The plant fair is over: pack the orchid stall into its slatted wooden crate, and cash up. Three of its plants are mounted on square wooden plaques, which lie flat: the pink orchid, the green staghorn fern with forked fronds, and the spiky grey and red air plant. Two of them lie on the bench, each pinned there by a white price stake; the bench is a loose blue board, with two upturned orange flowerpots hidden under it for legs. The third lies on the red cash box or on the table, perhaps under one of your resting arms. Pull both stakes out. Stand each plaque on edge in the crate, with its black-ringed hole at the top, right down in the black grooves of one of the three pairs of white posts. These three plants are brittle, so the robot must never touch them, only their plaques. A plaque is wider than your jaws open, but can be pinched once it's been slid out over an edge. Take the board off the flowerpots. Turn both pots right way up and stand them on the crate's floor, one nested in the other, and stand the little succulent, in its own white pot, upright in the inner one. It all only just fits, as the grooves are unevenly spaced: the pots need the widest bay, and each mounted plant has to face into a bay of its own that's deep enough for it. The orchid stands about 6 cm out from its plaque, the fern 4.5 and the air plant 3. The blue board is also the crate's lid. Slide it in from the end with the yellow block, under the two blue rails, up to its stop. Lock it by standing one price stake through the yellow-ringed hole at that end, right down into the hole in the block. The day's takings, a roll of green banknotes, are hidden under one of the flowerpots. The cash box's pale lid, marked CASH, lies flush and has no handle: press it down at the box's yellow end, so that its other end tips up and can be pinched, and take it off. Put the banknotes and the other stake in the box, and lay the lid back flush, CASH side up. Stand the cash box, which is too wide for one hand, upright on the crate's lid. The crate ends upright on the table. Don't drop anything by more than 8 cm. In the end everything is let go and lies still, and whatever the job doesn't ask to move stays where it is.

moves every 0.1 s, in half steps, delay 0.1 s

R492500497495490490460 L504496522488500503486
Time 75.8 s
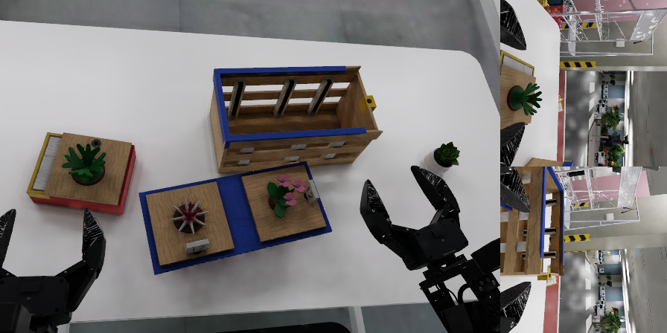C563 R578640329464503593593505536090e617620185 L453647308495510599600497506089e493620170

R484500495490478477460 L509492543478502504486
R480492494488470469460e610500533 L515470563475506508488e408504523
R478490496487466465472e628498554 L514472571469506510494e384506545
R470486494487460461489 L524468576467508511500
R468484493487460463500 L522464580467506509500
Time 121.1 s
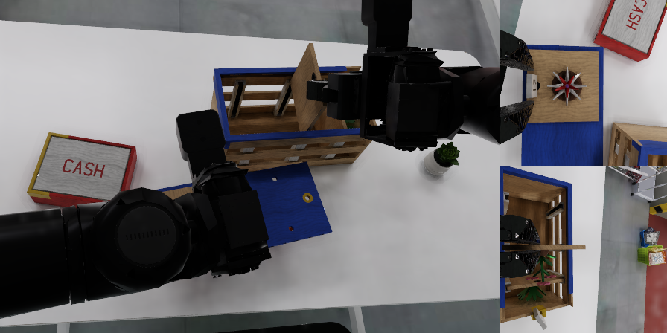C563 R548630354490577563599500516007e636562293 L505654294495598519596500527033e432569249

R502504498 L498500504502498500487
L498500504500498500487e501484508
L498500504500500500487e501484508
hold
hold
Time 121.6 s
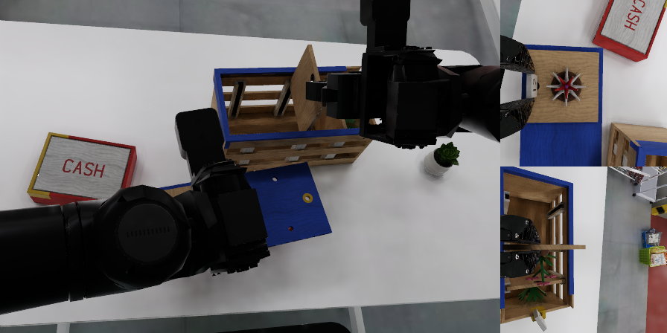C563 R548630354490577563599500516007e636561293 L505654294495598520596500527033e432568249

hold
L500494500
L500486500
L500482500
L500480500
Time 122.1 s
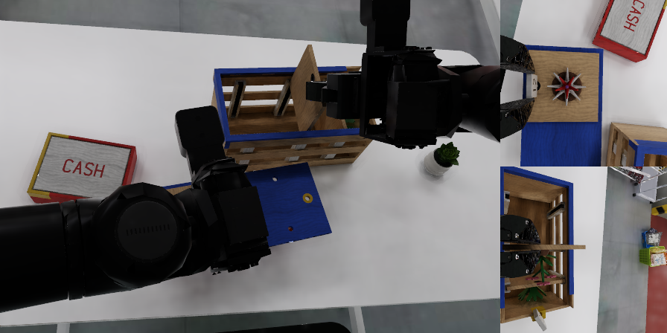C563 R548630354490577563599500516007e636561293 L505652294495598520596500528033e432567249

L500482500
L500484500e500476504
L500490498e500476506
Re496488502 L500496498
Re496486504 L503500490
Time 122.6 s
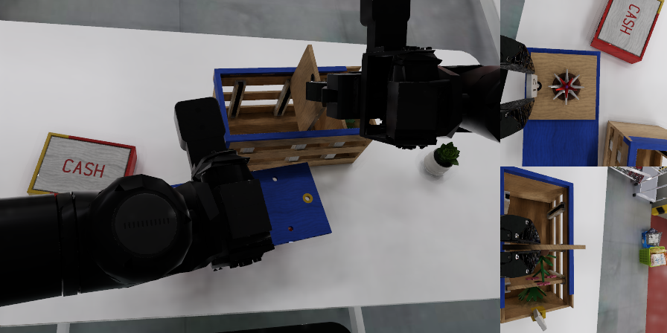C563 R548630354490577563599500516007e636561293 L504649294495598520596500528033e432564249

L505500484
L506500480
L504502480
L504504478e500486502
L504504476e502484504
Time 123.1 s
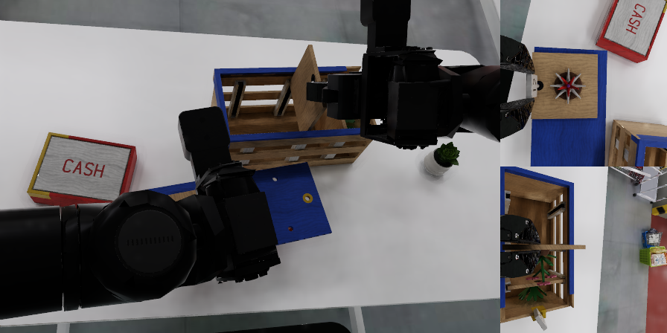C563 R549630354490577563599499516007e636559293 L506649291495598520596499528033e432564249

R498508504498500500494 L504500476
R497516510494500498494 L506500478
R499522512492500497494 L506500480
R499522512 L506502478
R499536510498502500494 L503502482
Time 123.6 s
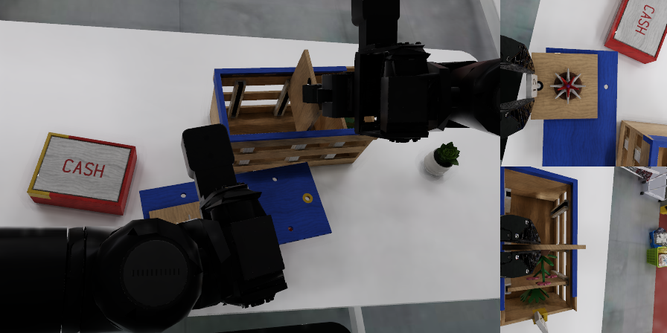C563 R548634355491580559599499517007e634560294 L507649286495598520596499528033e432562250

R499548508 L501502488e504484506
R502552506 L500496494e503478508
R502546506 L498492496
R502540504 L500492498
R500522504 L500496496
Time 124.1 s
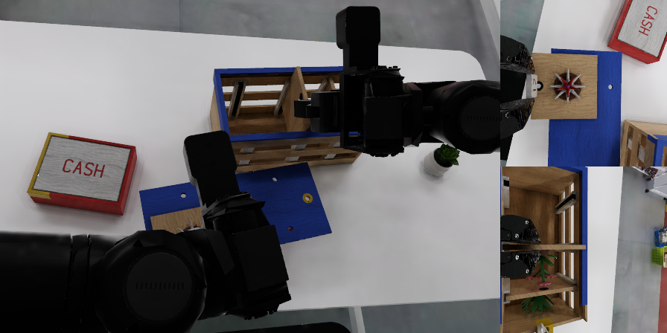C563 R548646355492581558599499516007e632565294 L508649284495598520596499528033e432560250

R500516504 L500490498
R500518504 L498484500e502476502
R500520504 L500484500e502474504
R500516504 L498488500
R500514504 L500490498
